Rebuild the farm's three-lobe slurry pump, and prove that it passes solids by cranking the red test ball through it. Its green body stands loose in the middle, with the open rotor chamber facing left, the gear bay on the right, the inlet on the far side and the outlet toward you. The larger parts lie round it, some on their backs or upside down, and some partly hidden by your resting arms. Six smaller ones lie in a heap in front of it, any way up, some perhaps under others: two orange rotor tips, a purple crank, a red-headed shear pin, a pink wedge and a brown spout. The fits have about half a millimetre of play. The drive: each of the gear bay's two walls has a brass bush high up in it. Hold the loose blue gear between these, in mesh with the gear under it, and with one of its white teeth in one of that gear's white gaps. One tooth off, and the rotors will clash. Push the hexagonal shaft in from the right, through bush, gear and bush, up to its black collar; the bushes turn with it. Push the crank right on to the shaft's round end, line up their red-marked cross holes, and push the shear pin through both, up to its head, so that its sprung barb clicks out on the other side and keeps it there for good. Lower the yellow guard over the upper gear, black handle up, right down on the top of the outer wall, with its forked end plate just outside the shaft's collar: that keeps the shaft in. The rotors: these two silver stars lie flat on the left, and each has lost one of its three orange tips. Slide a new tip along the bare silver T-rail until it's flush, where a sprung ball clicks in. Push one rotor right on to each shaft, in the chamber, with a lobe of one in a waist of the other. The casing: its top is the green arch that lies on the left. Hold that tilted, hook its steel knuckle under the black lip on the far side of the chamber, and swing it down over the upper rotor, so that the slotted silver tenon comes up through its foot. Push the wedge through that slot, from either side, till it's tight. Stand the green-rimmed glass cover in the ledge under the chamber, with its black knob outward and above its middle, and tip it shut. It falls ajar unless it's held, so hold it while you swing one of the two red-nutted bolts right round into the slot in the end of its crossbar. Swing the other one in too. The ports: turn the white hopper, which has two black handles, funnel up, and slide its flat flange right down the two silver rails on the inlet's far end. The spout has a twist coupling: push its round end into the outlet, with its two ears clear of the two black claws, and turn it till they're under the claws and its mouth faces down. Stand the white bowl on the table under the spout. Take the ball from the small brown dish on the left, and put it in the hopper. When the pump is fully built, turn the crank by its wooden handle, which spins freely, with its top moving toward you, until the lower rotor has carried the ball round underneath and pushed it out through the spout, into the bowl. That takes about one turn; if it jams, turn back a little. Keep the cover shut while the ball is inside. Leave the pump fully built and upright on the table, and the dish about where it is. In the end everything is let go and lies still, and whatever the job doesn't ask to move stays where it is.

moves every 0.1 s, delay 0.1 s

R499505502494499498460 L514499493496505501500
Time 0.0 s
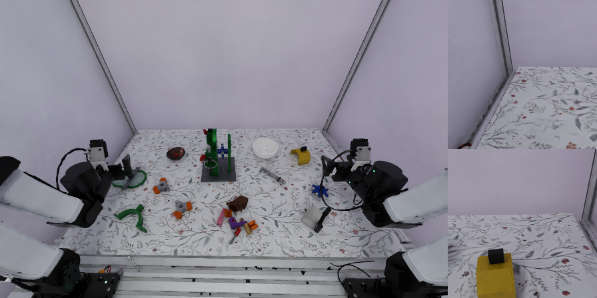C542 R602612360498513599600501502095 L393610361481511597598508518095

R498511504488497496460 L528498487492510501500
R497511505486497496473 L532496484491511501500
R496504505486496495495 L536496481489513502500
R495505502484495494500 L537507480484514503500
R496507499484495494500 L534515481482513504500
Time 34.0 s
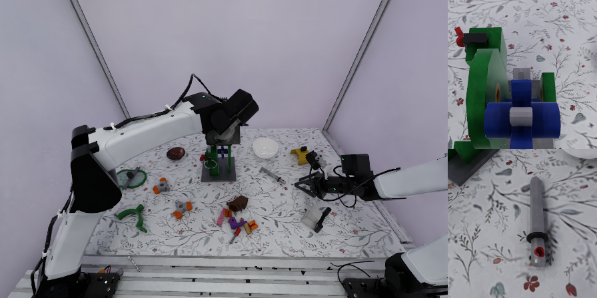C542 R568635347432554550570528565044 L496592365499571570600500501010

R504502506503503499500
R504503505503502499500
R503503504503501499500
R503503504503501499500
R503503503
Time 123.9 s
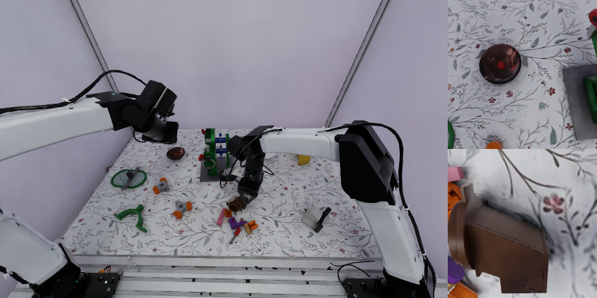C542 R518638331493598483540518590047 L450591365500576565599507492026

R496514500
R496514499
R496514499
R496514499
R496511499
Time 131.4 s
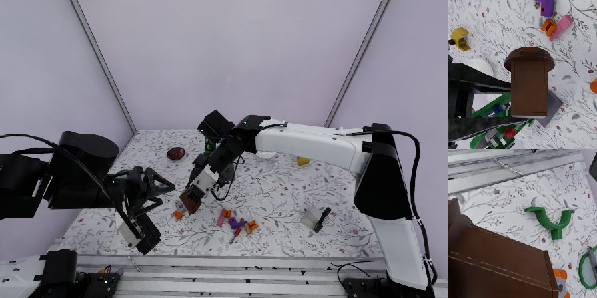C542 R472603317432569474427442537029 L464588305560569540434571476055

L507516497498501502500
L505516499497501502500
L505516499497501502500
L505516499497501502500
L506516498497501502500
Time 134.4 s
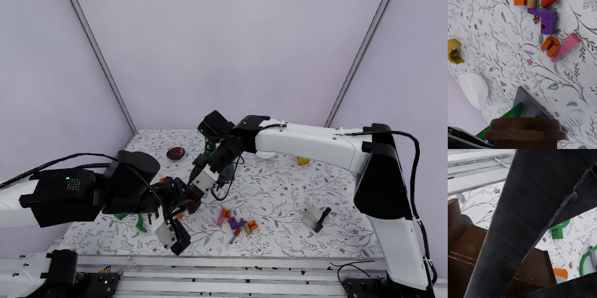C542 R472603317433569474427443537029 L475602309560570537433570475055

L498502504
L498502503
L498502502
hold
hold
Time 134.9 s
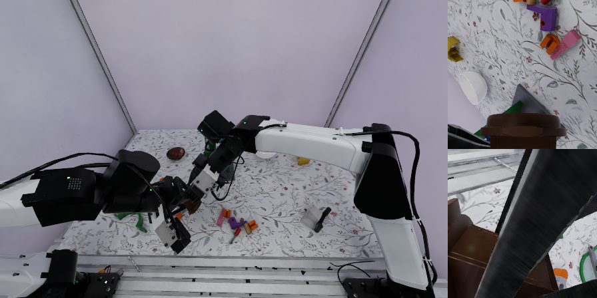C542 R472603317433569474427443537029 L474603310560571538433570475055

hold
hold
L500500499500500500460
L500500499500500500460
L500500499500500500460
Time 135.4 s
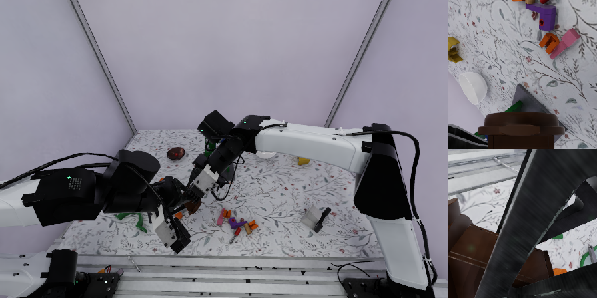C542 R472603317433569474427443537029 L474603310560571538433570476037

L500500500499500500469
L500500500499500500469
L500500499499500500469
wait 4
R500500500500500500514
R500500500500500500513
R500500500500500500512
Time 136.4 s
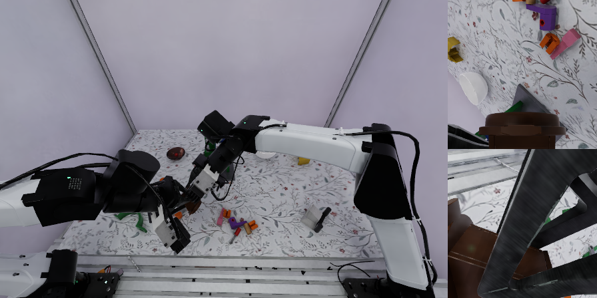C542 R472603317433569474427443537035 L475603310560571538433570476032

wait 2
L500498502
L500498502
L500498502
R510490503 L500498502
R519480507 L501498501
R530473509499504500500 L501498501
R539464513499507501500 L501498501
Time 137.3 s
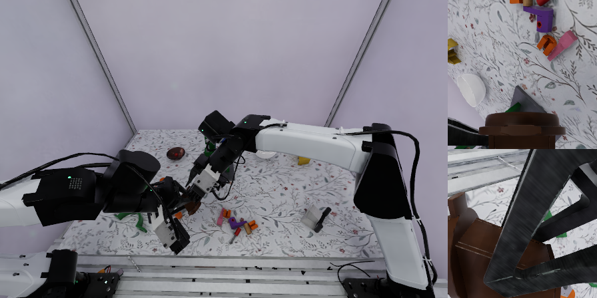C542 R475604319434571474426446540041 L474603310560571537432569475032

R533464507500506503500 L501498501
R533467502498510503500 L502499504497495495490
R531476500496515502500 L503501507493490490490
R534485501493521500500 L504503510489486485490
R532483508494525501500 L506506510487484483490
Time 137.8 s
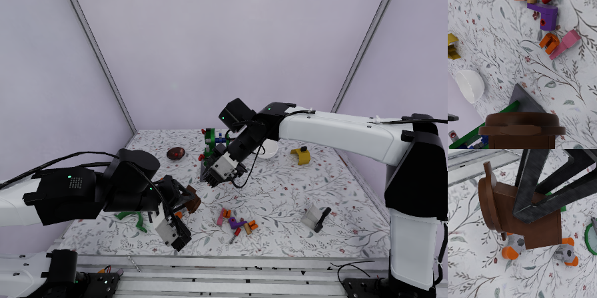C542 R488598321433571480431450553041 L474603312561569539438572468032

R532480515495527502500 L506508509486484482490
R532479518496528502500 L508506509485484480490
R532481517496528502500 L508505509485484479490
R533484515496528501500 L508505509485484479490
R533485514496529501500 L509504509486484479490
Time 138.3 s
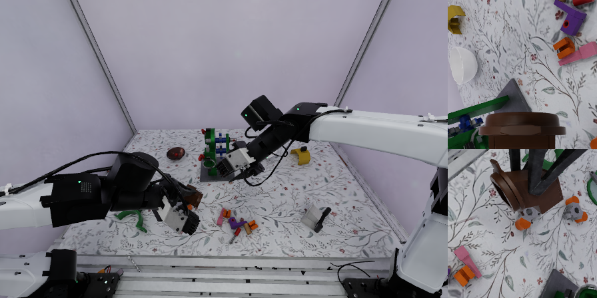C542 R500596325431572495451458576041 L475606316565564541462574444032

R534485515496529501500 L509503510486484478490
R534485516496529501500 L509503510486483478490
R535486516496529501500 L508502511486483478490
R535488516496529501500 L508501511486483478490
R536490514495529500500 L507500512486483478490
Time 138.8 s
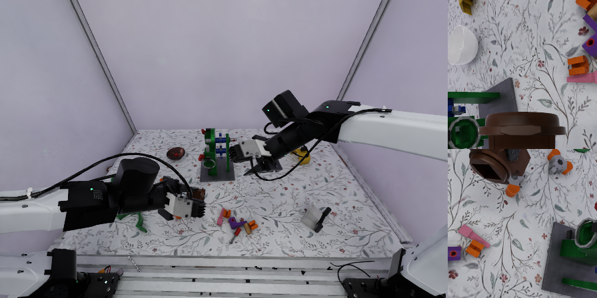C542 R513593330435575512478466591041 L477609319569558544490568427032

R536490514495529500500 L506500512487482478490
R537491513495529499500 L506500512487482478490
R540494511494529498500 L505500513487482478490
R542496509493528498500 L504500514487481478490
R542497508492528498500 L503500515488480478490
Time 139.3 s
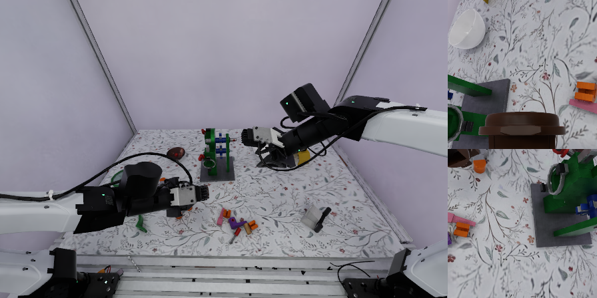C542 R523590336441576526506472596041 L479612322571552547516554417032

R543497507492528497500 L502499515488480478490
R531498503494521498500 L502499515488479478490
R521498500497513498500 L502498515488480478490
R511497498500507499500 L502498515488480478490
R508495498501504500500 L502498513488480479490
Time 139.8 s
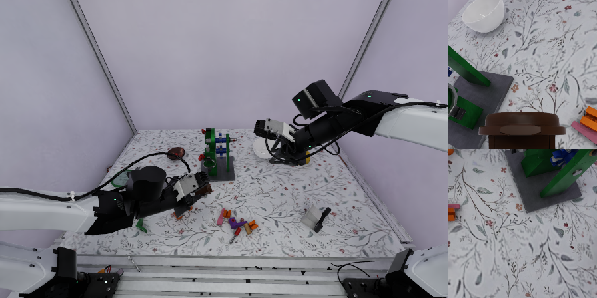C542 R533591339450581532529481594041 L480614327570546555544533416032

R507494499502503500500 L501499512488480479490
R506494498503502500500 L501499512488480479490
R505494499503502500500 L502499512489480478490
R504497499 L502498512489480478490
R502501499 L502497512489480478490
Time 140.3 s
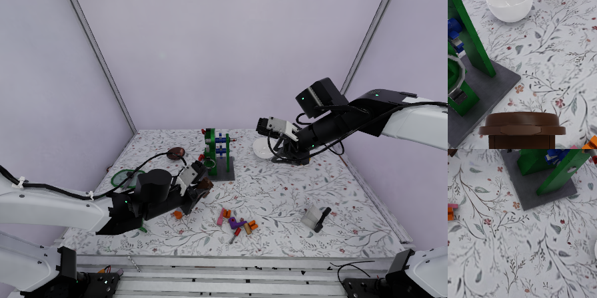C542 R535589338451580535531479593041 L481617331565543563566508426032

R500505500 L502495513489480478490
R499504500 L503493513489479478490
R498502501 L505491514489479477490
R498501501 L506489515490479477490
R498501501 L506490515490479477490
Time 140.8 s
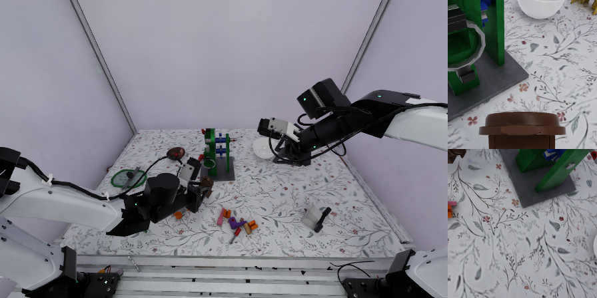C542 R535589338452580535532479592041 L481621334558543569580482443032

R498500502 L505492515490480478490
R498500502 L504493514490480478490
R498500502 L504494513489480478490
R498500502 L504494513489479478490
R498500502 L504496513489479479490
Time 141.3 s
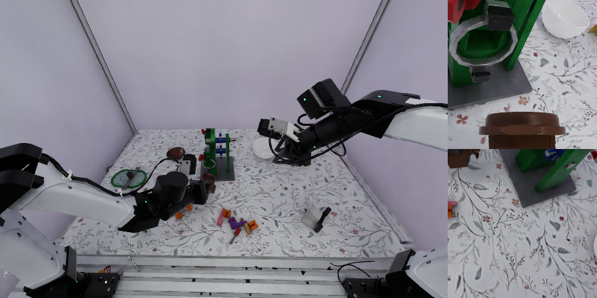C542 R535589338452580535532479592041 L483622339552542575584456467032

R498500501 L502499512488480481490
R499500501 L499501512491484486490
L497501512495489492490
L496500512498493496490
L496499512500495498490
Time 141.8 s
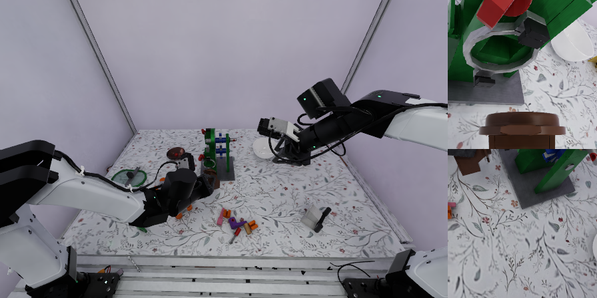C542 R535589338452580535532479592041 L485622343547543577577438488032

L496497513501495499490
L498496513501497499490
L499496511
L499497508
L500498504
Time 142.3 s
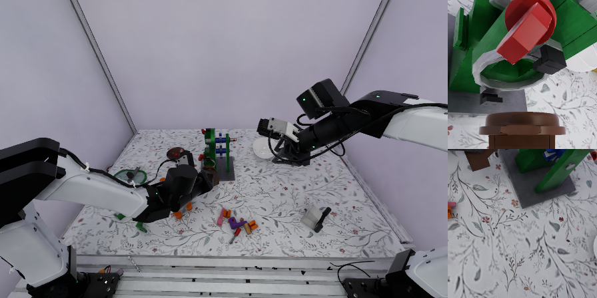C542 R535589338452580535532479592041 L484622347544542579577437491032

L501498501
L501498501
L501497501
L501497501
L501498501
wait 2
